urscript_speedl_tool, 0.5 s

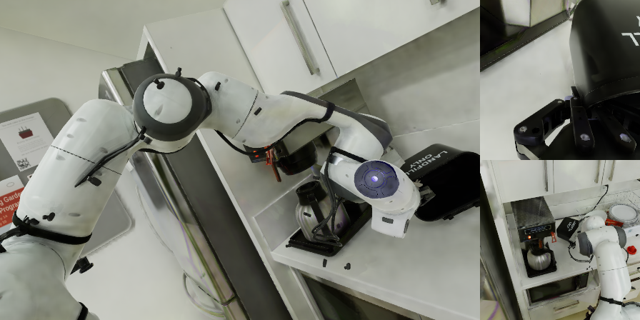R 314 403 671, 42 62 66, 90 -24 -36, 6. Camera 472, -6 11 99, 89 45 0

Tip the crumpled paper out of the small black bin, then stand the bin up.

speedl(in_tool([0.016, -0.057, -0.012, -0.12, 0.37, 0.54]), a=5)
rq_move(254)
